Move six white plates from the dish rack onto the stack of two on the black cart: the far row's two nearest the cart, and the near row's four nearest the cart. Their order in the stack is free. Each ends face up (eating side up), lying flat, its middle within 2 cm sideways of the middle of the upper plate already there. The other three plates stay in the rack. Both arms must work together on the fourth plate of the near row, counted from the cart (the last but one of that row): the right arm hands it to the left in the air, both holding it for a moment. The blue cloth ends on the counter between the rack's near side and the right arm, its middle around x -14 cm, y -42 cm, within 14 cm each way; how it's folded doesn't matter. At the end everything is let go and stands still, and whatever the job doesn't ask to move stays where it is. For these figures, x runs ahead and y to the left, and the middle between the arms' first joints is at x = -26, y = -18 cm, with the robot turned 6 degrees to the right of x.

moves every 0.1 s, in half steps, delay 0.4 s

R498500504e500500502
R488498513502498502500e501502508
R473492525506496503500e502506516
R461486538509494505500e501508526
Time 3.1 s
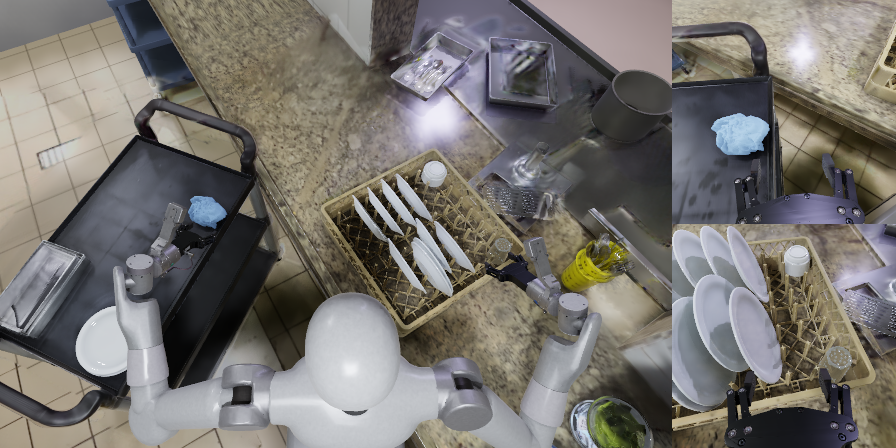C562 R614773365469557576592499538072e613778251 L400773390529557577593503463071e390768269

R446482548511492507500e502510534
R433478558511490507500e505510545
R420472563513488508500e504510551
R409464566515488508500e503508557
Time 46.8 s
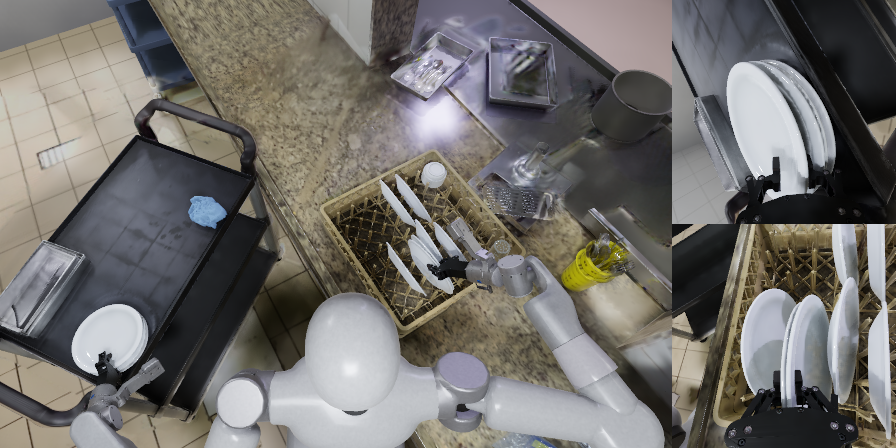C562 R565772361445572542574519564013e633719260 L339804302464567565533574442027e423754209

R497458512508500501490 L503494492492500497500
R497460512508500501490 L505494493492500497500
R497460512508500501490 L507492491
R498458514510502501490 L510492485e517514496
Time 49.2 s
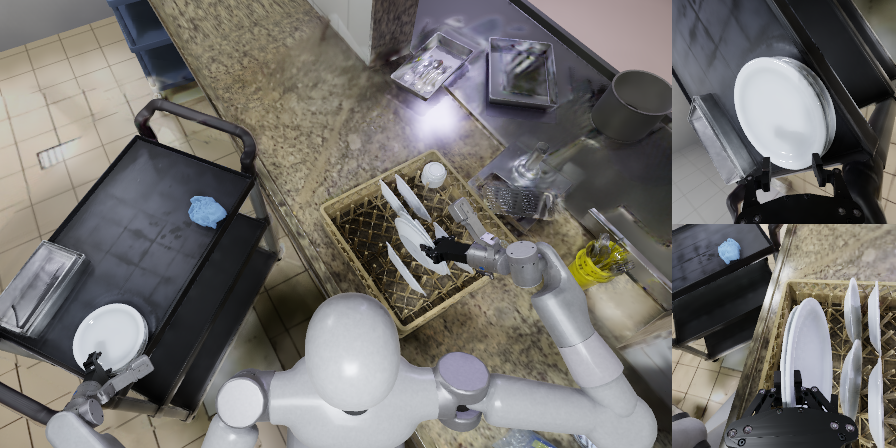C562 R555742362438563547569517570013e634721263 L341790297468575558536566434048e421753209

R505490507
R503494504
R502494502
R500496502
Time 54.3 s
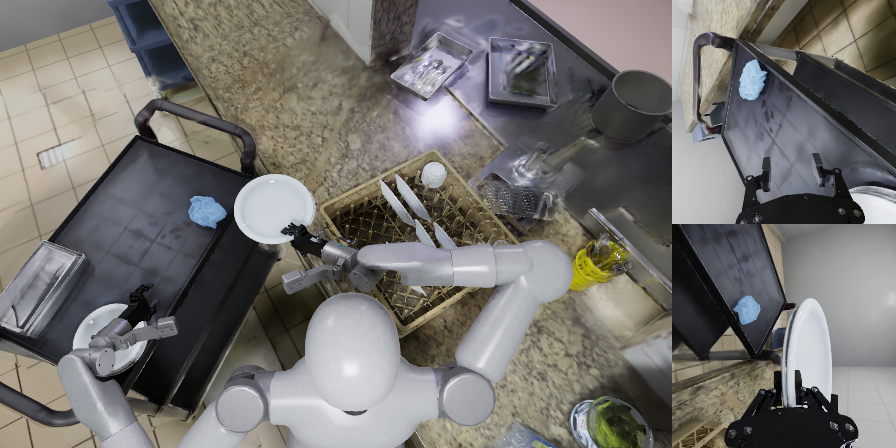C562 R465735367421535551484409538013e596698328 L380773352526553581506583444048e398757232

L632386522521556509500e463430586
L602408504517544510500e476434566
L569434498513530510500e487446543
L539462497507516505500e493466523
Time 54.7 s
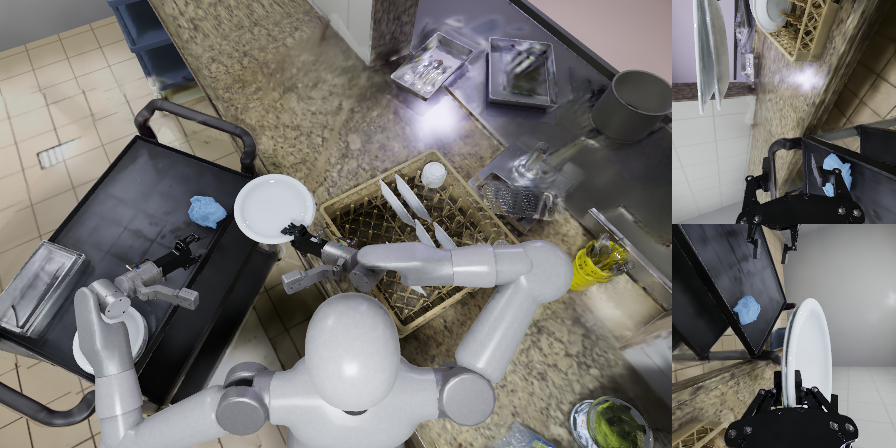C562 R465735367421535551484409538013e596698328 L421742370570537562478593470048e384747256

L512484499504506502500e499488510
L502496500
hold
hold
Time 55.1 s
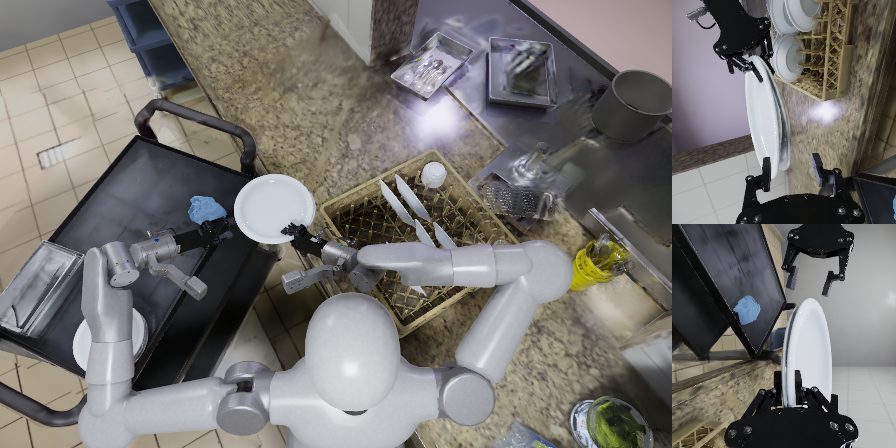C562 R465735367421535551484409538013e596698328 L434731370578536550469593481048e380739265

hold
L515510508498500502488
L529518514496500503488
L535520512495500505492
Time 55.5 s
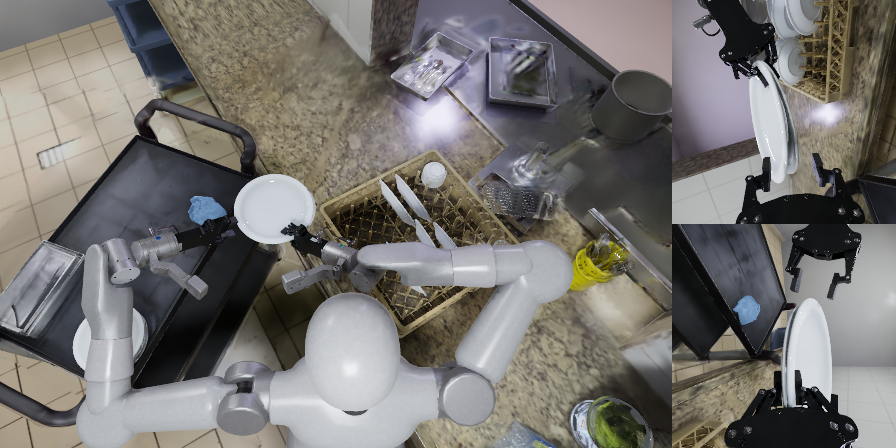C562 R465735367421535551484409538013e596698328 L434730370579536550469593482048e380737266

L519514506
L515510506
L517510510
L517512510
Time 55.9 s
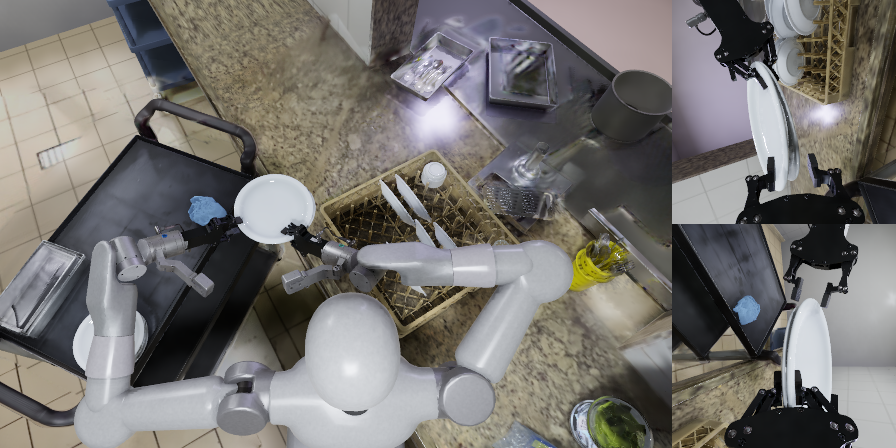C562 R465735367421535551484409538013e596698328 L438733372578539550467592480036e380736267

L513512508
L513510506
L513508506
L511508507
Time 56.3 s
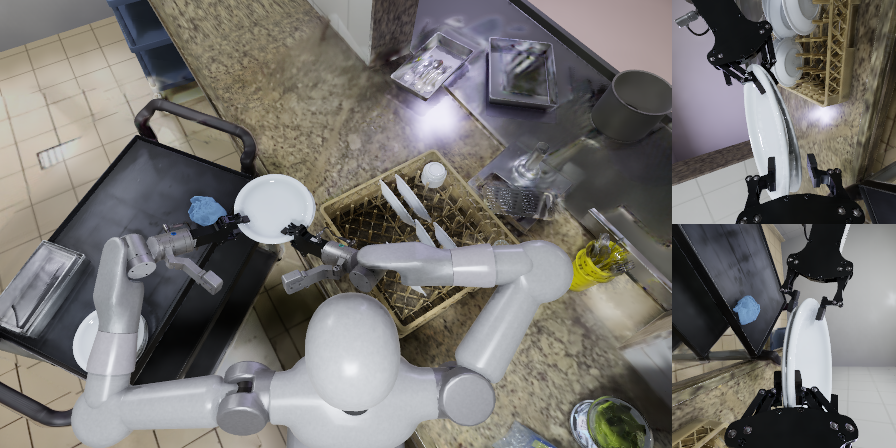C562 R465735367421535551484409538013e596698328 L441734374578539550466592480036e380734268

L511510507
L506508503500500500464
L502504500500500500464
L500502500500500500477
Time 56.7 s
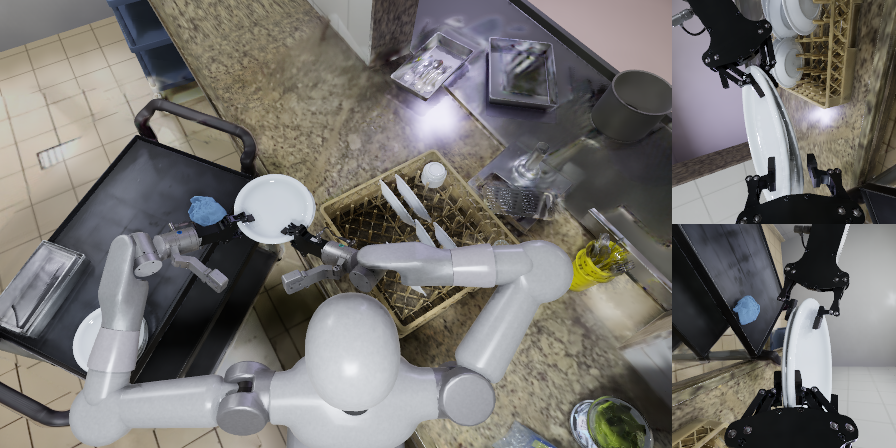C562 R465735367421535551484409538013e596698328 L444735375578539550466592480036e380732269

R502504500498500498486 L502498498500500500486
R502504500498500498486 L502498498500500500486
R500504500500500500486 L500498500500500500486
hold
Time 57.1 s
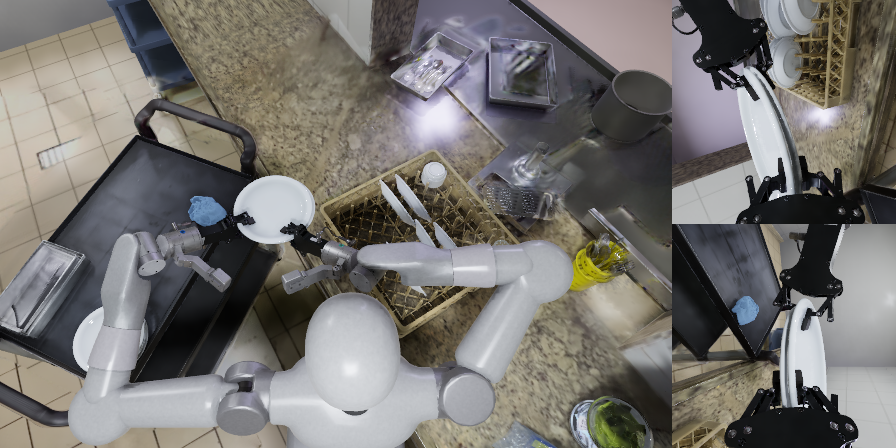C562 R465735367421534551484408537015e596698328 L444736376577540550466592480015e380732269

hold
hold
hold
hold
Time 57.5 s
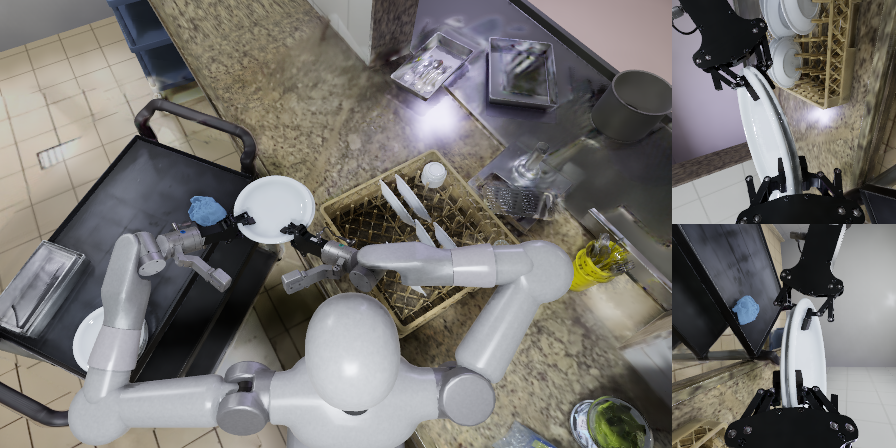C562 R465735367421534551484408537015e596698328 L444736376577540550466592480015e380732269

R500502500500500500540
R500502500500500500540
R502504498498500498540
R502506496498500498527 L502494500
R500504496498500500514 L502494500
R500504496498498500506 L502496500
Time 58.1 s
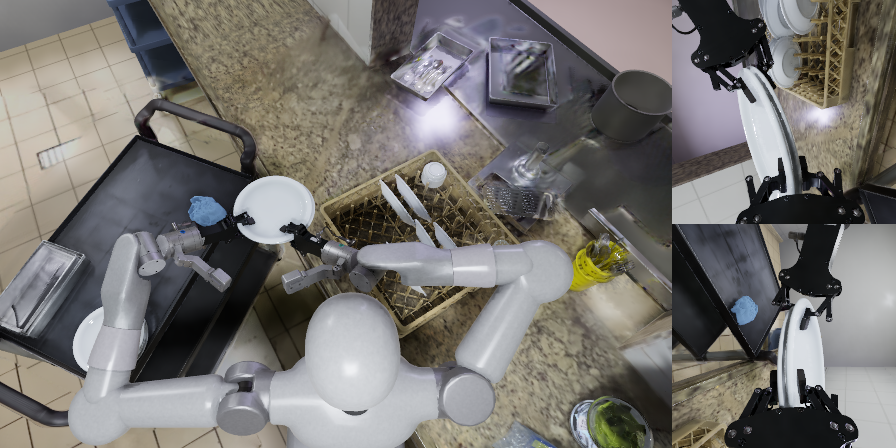C562 R465734367421533551485408536041e596698328 L444737376577540549465591479014e380731269

R500504498 L502496500
L500496500
hold
hold
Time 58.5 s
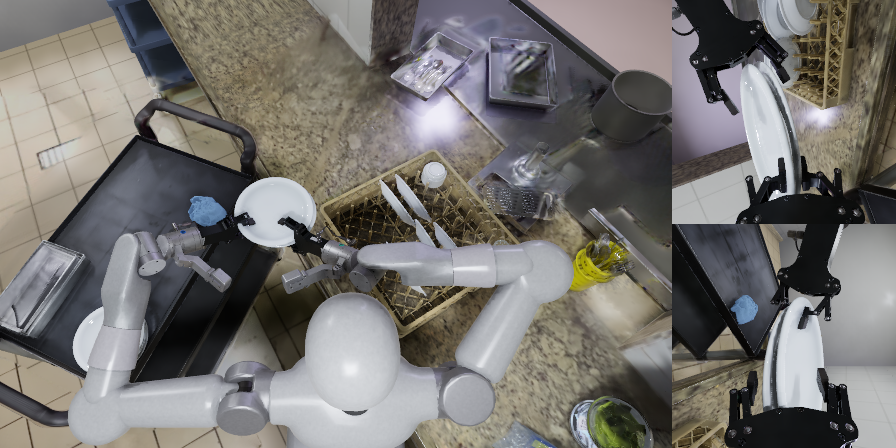C562 R465735367421534551484408537067e597698328 L444737375577540549465591479014e380732269

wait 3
R505500505498504502500e502500498
R523498523493512505500e513504495
R549498546487522508500e528510487
R578498568480532514500e543516479
R603502581476542517500e554522472
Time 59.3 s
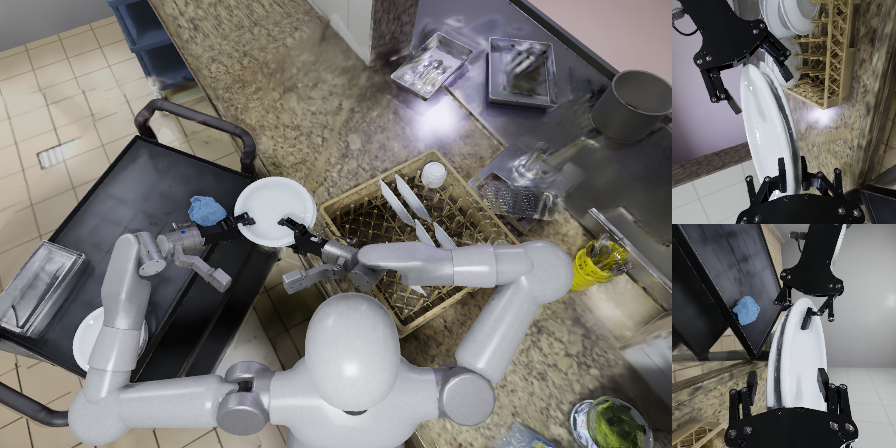C562 R466735368422534552486409539067e599699327 L444736375577540550466592480014e380732269

R628510588471550521500e561528463
R647520584467554522500e566532456
R666532576463556522500e569536448
R676544562461558521500e567538442
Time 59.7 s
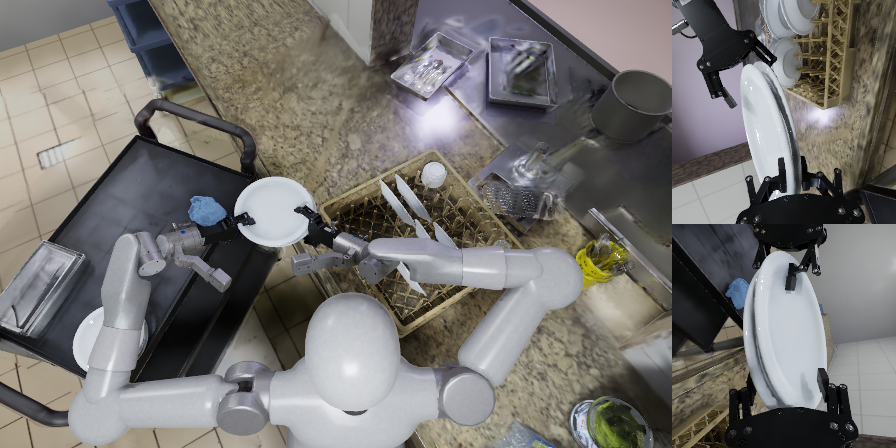C562 R480735380431535563503414551067e605702323 L444736375577540550466592480014e380732269

R680556544461560523500e562540435
R674564523461556521500e557542432
R663570502459552521500e551542430
R649570486461548520500e543540431
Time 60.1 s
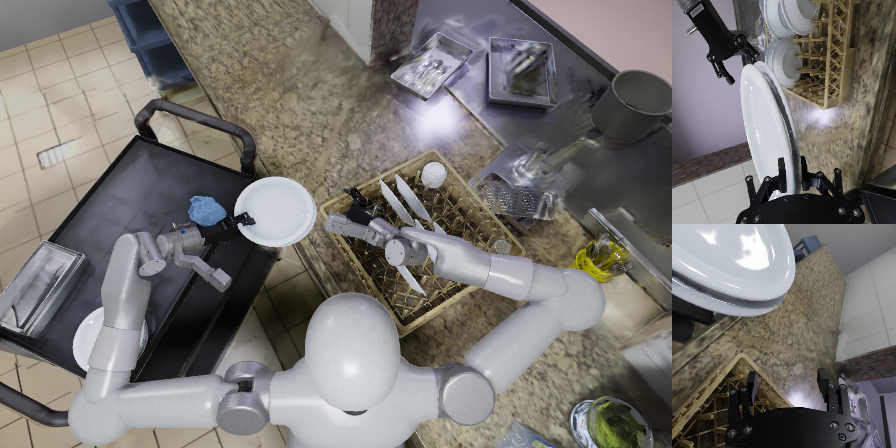C562 R512742395452545576538433564067e617708314 L444736375577540550466592480014e380732269

R628566475466542518500e536536434
R605558466470534516500e527532441
R581548465474526513500e520526450
R558536471481520510500e512520463
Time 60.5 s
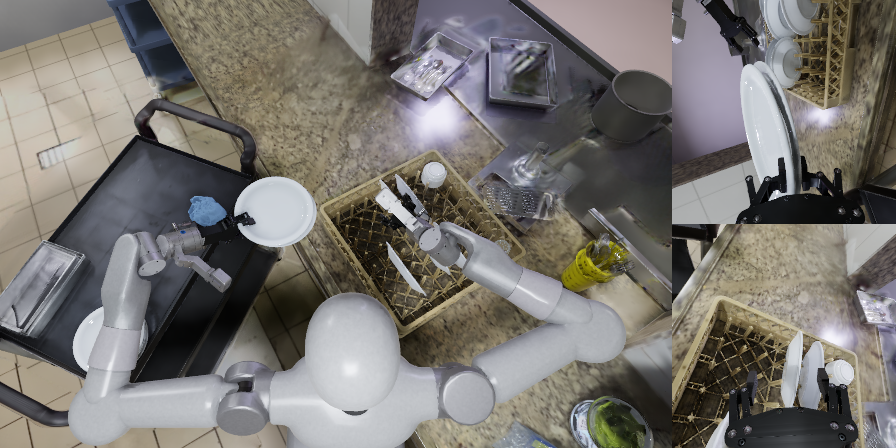C562 R544756396473562574570460559067e627716301 L444736375577540550466592480014e380732269

R534522482489512505500e507512479
R513508493496504502500e503504490
hold
hold
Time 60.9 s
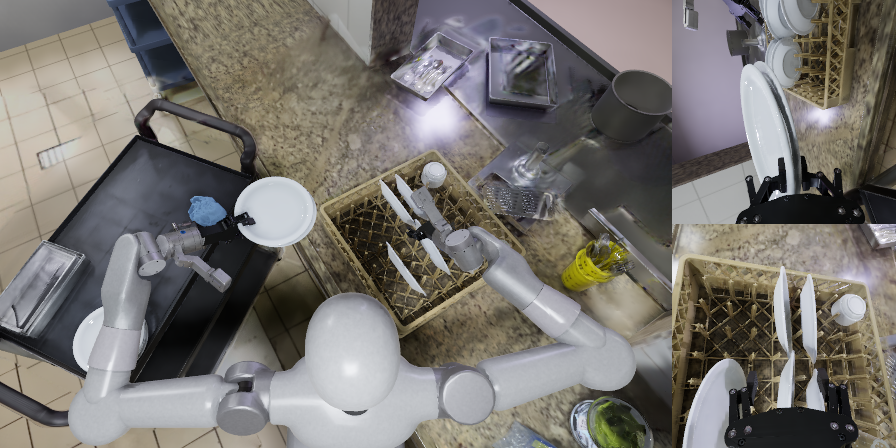C562 R562766390481573566584478549067e632721292 L444736375577540550466592480014e380732269

hold
hold
L496502502500498498490e500504498
L479510508501492494490e501518488
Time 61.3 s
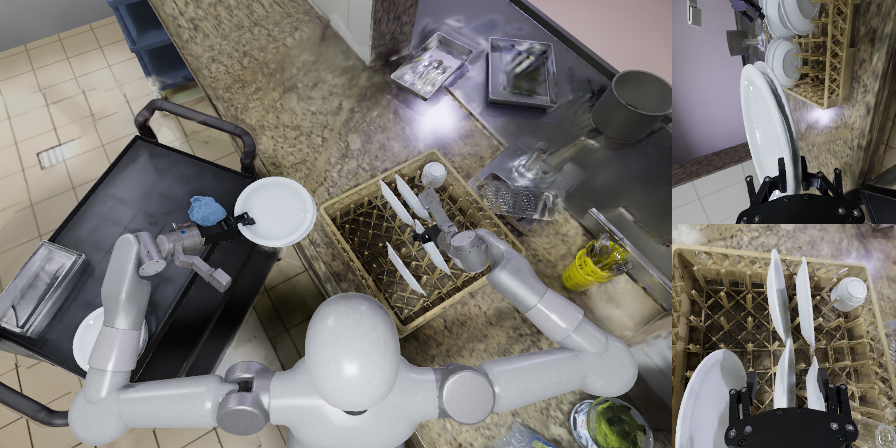C562 R563767389481574565585479548067e632722290 L444736375577540550466592480014e380733269

L456524513499482488490e503538474
L432538516498472482490e509556457
L406550513496462479490e515568441
L381566504497454477490e525574424
L356580489496446479490e537572408
L335594466492438483490e551564395
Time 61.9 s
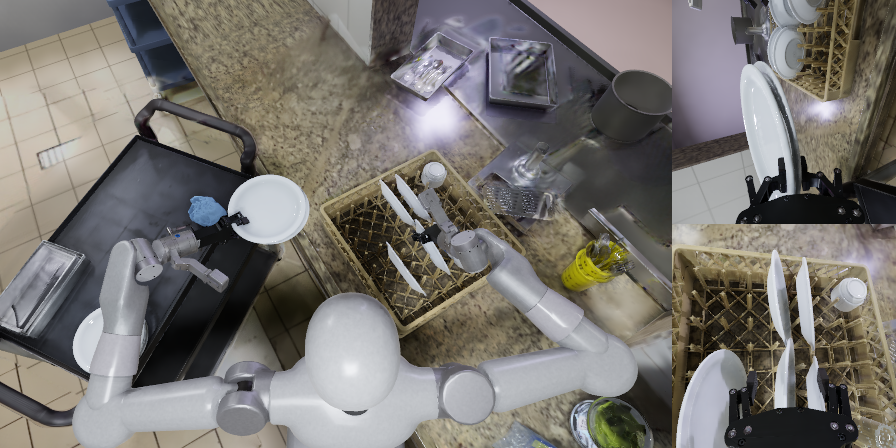C562 R563767389481574565585479548067e632722290 L436740378574534559476594477014e381739263

L318604440490432487490e566552387
L308608408489430491490e579536383
L308606374486428498490e589518384
L315596345483428504490e596502389
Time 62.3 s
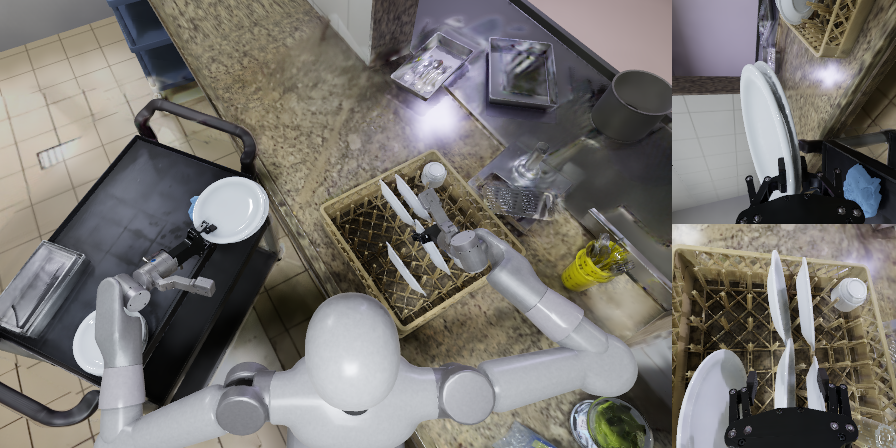C562 R563767389481574565585479548067e632722290 L407755376550527582500595469014e389752246

L334580323483434510490e597486401
L357560316482440514490e593476415
L383540321480448516490e585470430
L414522343482458516490e573468448
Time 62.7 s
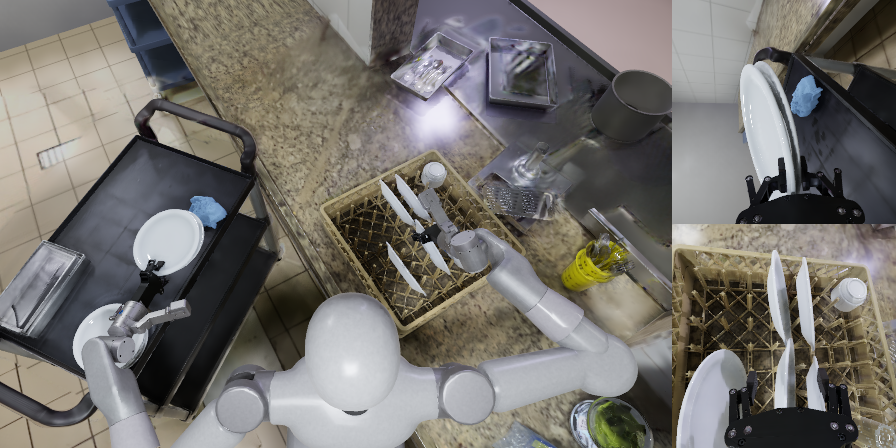C562 R563767389481574565585479548067e632722290 L366776353503534594520592466014e405758225

L442508378486470512490e555472462
L470502428491484507490e533482480
L491500473495496505490e511492491
hold
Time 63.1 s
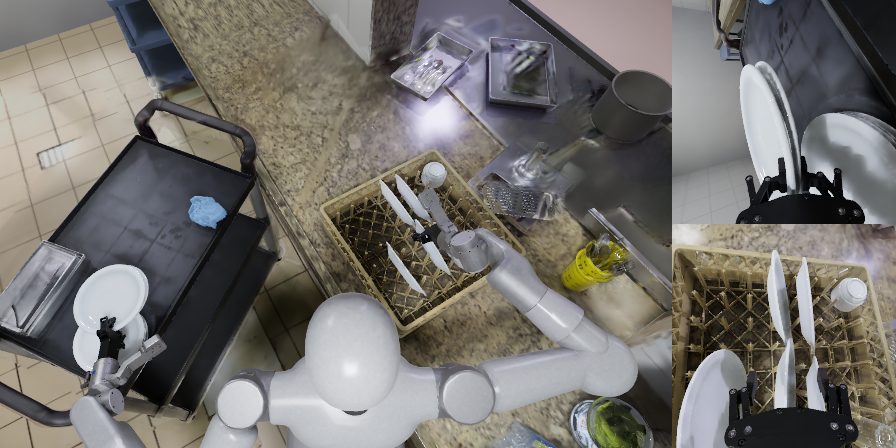C562 R563767389481574565585479548067e632722290 L340785316464543583525590464014e421754210

L504500502
L504500502
L504500502
L502500502
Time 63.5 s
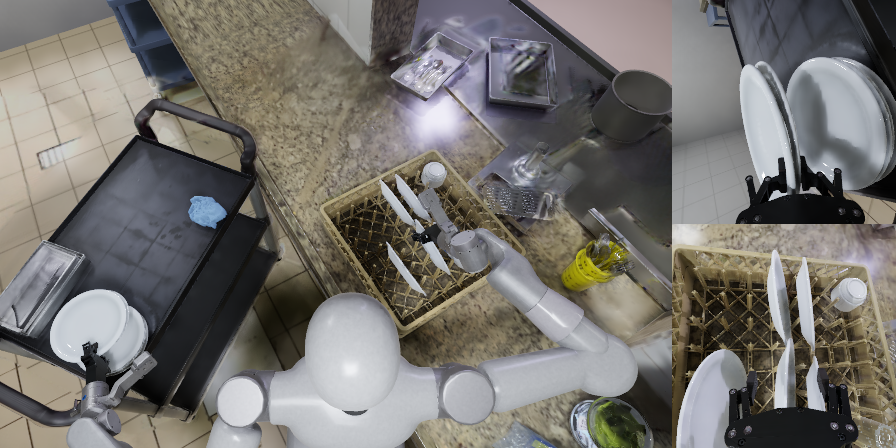C562 R563767389481574565585479548067e632722290 L336785307456545578525589463014e427752206

hold
hold
hold
hold
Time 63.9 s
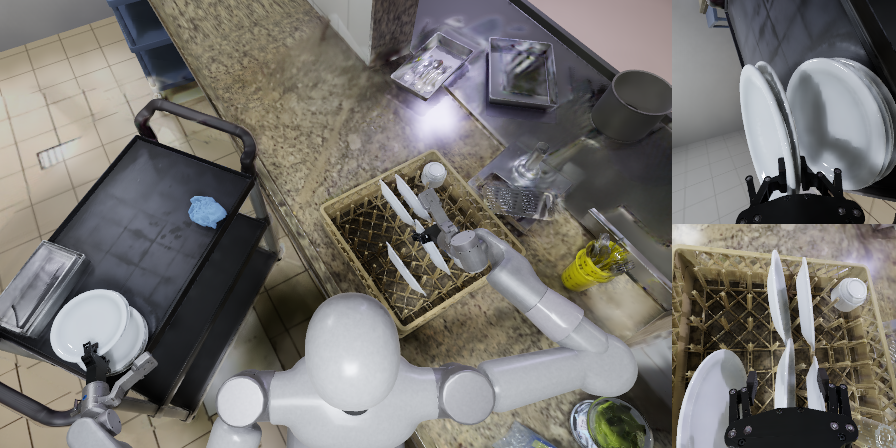C562 R563767389481574565585479548067e632722290 L337785307456545578524589462014e427752206

R505506491496502498461 L502510498
R512514481490504497461 L503520494
R513516477489504495473 L503524492498498498490
R510508487495504495491 L501516494e509528507
R507506489495504495500 L501516494e511532507
R510512481491504495500 L501516494
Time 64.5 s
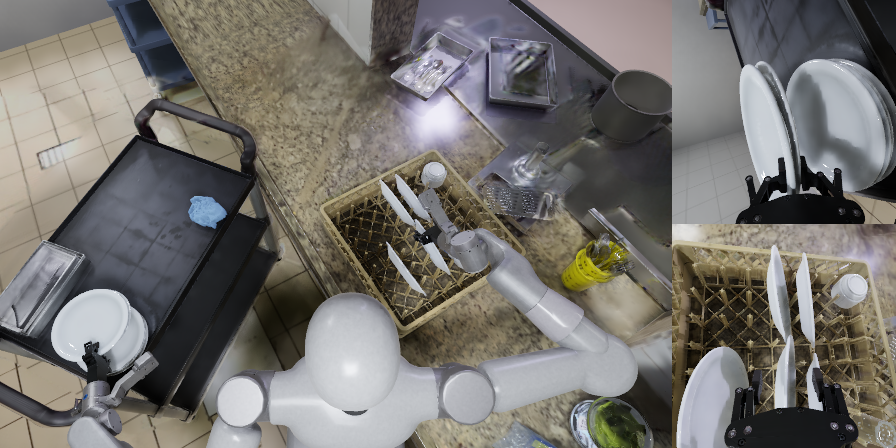C562 R565769386484577561586480548034e632722290 L337788307457545578523589461014e427753207

R513514479489504495500 L501522492
R507508489492502497500 L501516494
R507512495496502498500 L500516496500500498490
R509520491494502497500 L501520494
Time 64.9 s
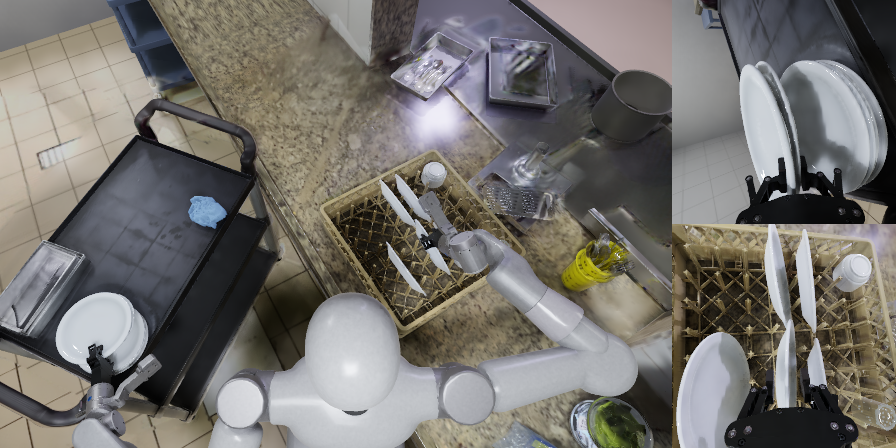C562 R566771383488581558586480546029e632721290 L338791306457546578524589461014e429756207

R512528487492504497500 L503526492
R509530495494502497500e498490502 L503526494
R504530502e498490504 L503526494
R505522511 L503526494
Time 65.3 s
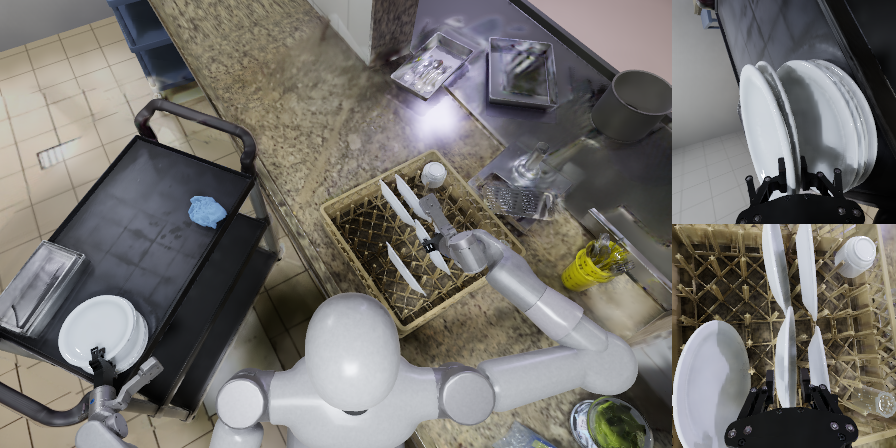C562 R568774381490584554587480546029e632721291 L338794305457546577524589460014e430757207

R503516506 L500516496
R502510500498502500472 L500510498498498496519
R500502500500500500472 L500504500500498498519
R500502500500500500484 L500504500498500500516
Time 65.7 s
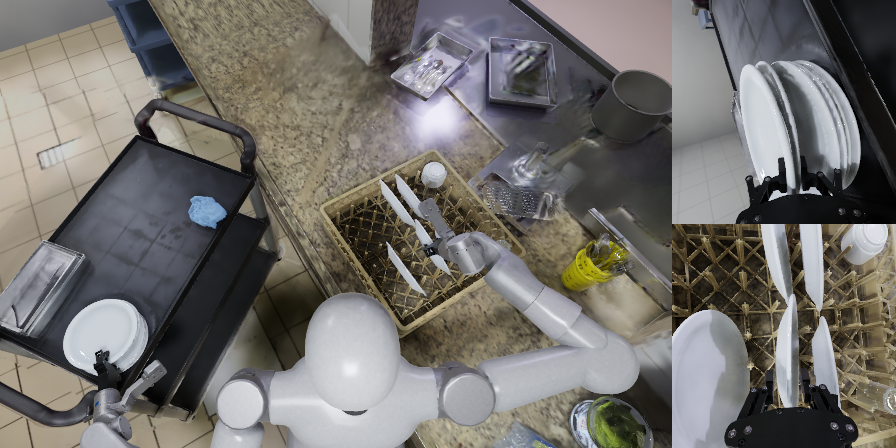C562 R569779381492585552587480546029e632720291 L339799304457546578524589461014e431758208

R504500502502502498493 L502506498
R504500502502502498493 L502506498
R504500502500500498493 L502506498
R504500502 L502504498
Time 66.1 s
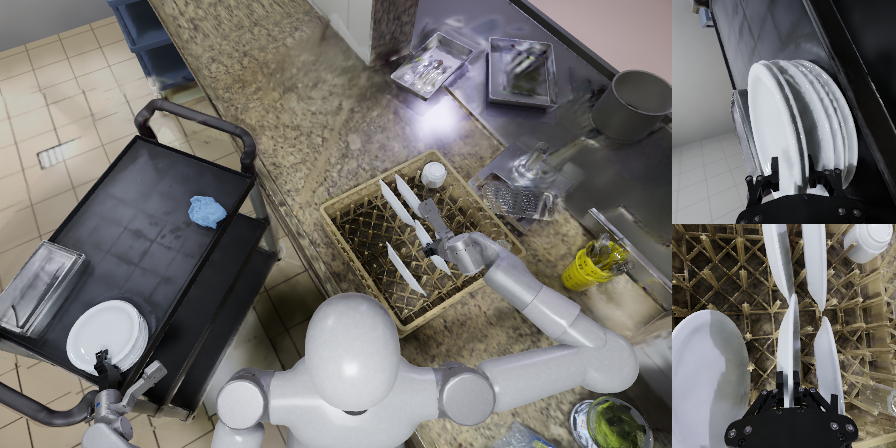C562 R569781381491586551587482546009e632720291 L338799304457546578525589461032e431759208

R500488500504498502493 L500504500493500495500
R496476498507498505493 L500504500485500490500
R493468495507496507493 L498500502483500492500
R488464497507496507493 L498500502483500492500
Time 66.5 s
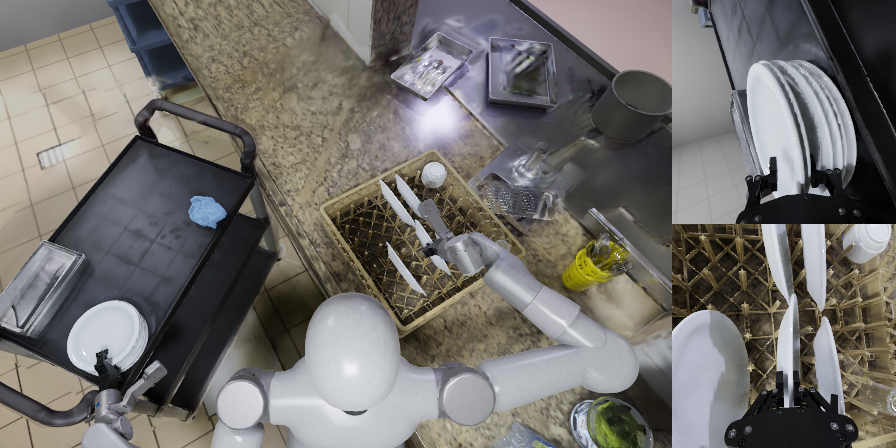C562 R569781381492585551587481546009e632720291 L339800304457546577525589461033e430758208

R489464495509496507493 L498500502483500492500
R489464495509496509493 L498498502483500492500e475496509
R491464495509496509494 L498498502483500492500e476502513
R490464497507496507494 L498498504487500492500
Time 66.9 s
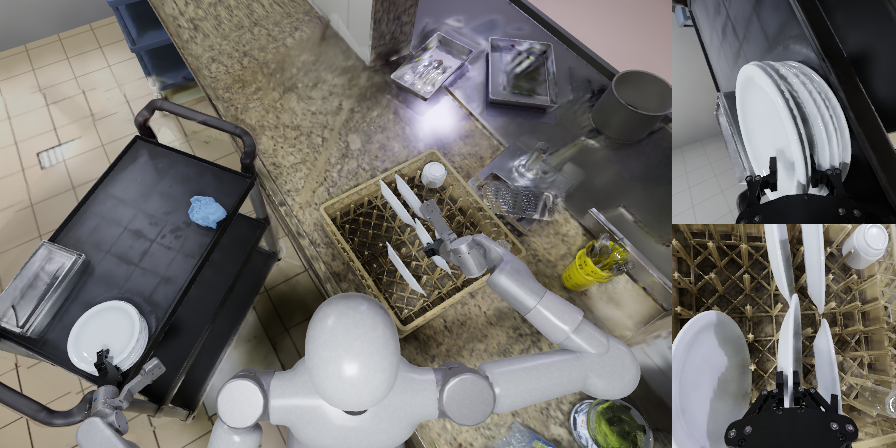C562 R568777380488583554586482547008e633722288 L339801304460558571531581451033e426755208

R487466494507494507494 L500498500489500493500
R485464492507494509494 L501496492489500493500
R487464490509496509494 L500496486487500494500e489502507
R489466493509496507494 L500496486489498495500e493510507
